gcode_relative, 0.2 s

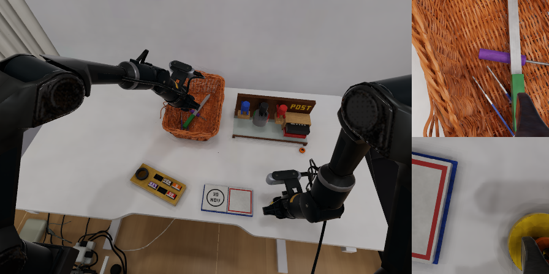R 211 -234 28, 26 8 -96, 26 -97 -1, 19. L 500 84 119, 45 -21 -87, -42 -91 0, 25. Camera -1 -35 681, 55 6 -83, 10 -99 0

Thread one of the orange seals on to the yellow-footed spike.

T1 G91 G1 X-0.5 Y-0.2 Z-3.5 A0.0 B-0.1 C0.1 S7.0
T2 G91 G1 X0.0 Y0.0 Z0.0 A0.0 B0.0 C0.0 S25.2
